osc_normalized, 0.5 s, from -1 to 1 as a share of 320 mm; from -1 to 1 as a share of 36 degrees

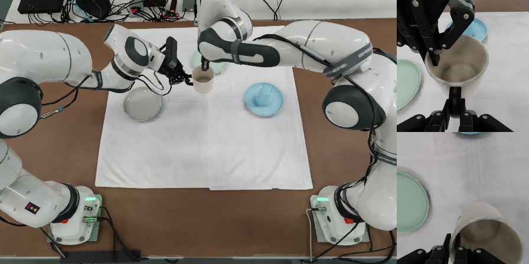R 540 0 192, 1 8 -100, -100 9 -1, 11. L 498 76 175, 1 -67 -74, -100 -1 0, 17. Camera -93 11 1018, 38 2 -93, 0 -100 -2

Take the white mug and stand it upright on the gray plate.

[0.004, 0.000, 0.077, 0.002, -0.003, 0.000, -0.09, -0.006, -0.001, -0.004, 0.001, 0.004, -0.001, 1.00]
